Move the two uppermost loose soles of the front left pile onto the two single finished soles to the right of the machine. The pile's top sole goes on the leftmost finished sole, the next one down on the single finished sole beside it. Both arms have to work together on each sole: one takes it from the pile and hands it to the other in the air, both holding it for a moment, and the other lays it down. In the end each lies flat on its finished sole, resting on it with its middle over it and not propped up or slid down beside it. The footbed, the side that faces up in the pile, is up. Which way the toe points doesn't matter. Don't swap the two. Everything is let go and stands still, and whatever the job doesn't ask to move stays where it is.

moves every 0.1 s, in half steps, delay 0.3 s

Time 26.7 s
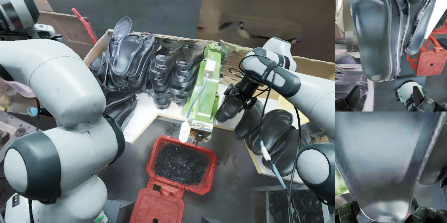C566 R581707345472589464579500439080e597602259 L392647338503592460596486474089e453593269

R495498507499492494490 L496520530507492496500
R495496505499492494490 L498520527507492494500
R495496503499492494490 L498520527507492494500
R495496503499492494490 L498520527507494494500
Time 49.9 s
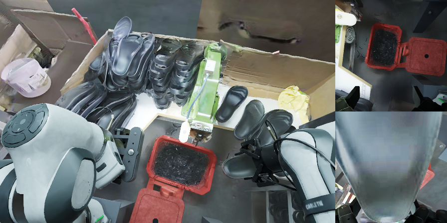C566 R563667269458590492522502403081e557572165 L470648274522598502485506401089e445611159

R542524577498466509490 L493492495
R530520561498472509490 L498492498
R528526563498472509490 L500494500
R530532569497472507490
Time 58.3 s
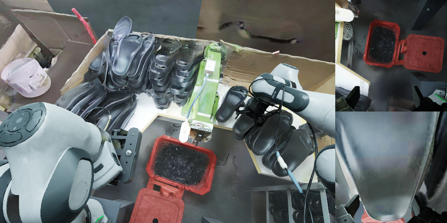C566 R600728329474588461574493434089e607602256 L467647273519598501485504401089e446611159

hold
R500476498
R500454498
R499420496
R494394493
R488376494505498497500
R483368496515494493500
R478378495524492487500
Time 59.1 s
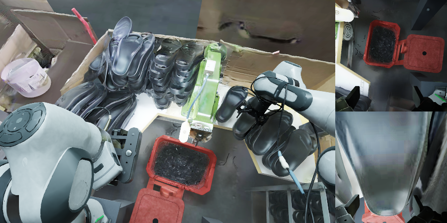C566 R601725330474589462574493433089e607600255 L467647273519598501485504401089e446611159

R473388490531490483500
R475404491536488478500
R477414489538488475500
R481422488538486475500
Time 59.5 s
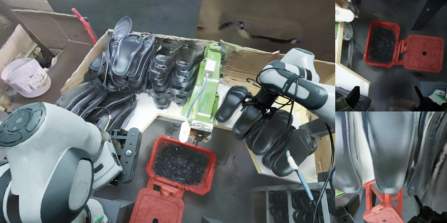C566 R600705333479593469576495435089e603589246 L467647273519598501485504401089e446611159

R485424489539486473500
R488434490535486474500
R490444490530488477500
R493464489519492483500
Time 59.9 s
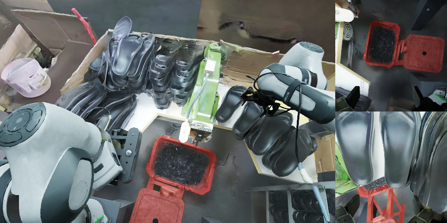C566 R596691334490599487578500438089e595577233 L467647273519598501485504401089e446611159

R498482490512494489500
R501496496505496493500
R500502502503496495500
R501502506
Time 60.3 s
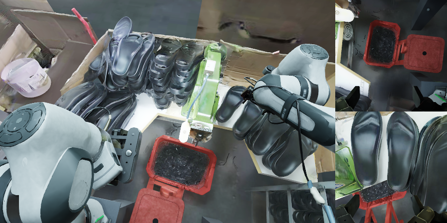C566 R595683333499600500581501441089e589570223 L467647273519598501485504401089e446611159

R500502508
R499500506
R497500505
R497500503
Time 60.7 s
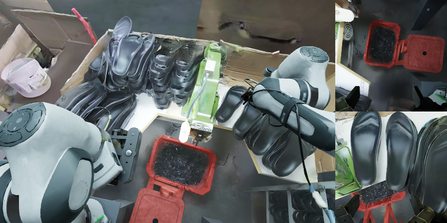C566 R595683332501600502581500442089e588569221 L467647273519598501485504401089e446611159

hold
hold
hold
hold
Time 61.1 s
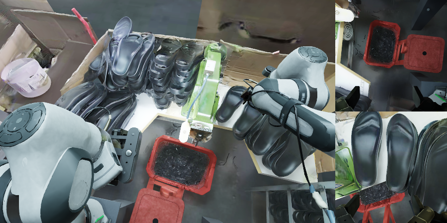C566 R595683333502600502582500443089e588569221 L467647273519598501485504401089e446611159

hold
hold
hold
hold
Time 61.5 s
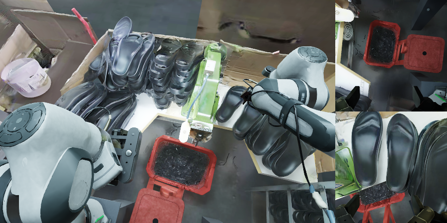C566 R595683333502600502582500443089e588569221 L467647273519598501485504401089e446611159

hold
hold
hold
hold
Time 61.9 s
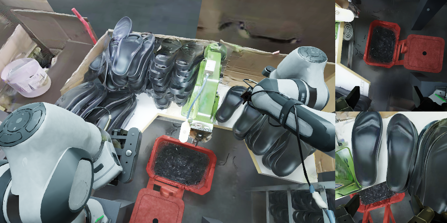C566 R595683333502600502582500443089e588569221 L467647273519598501485504401089e446611159

hold
hold
hold
hold
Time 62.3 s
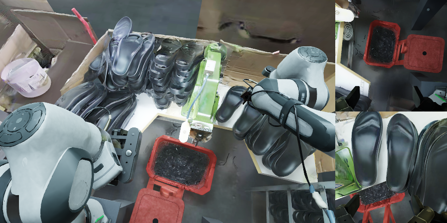C566 R595683333502600502582500443089e588569221 L467647273519598501485504401089e446611159

done
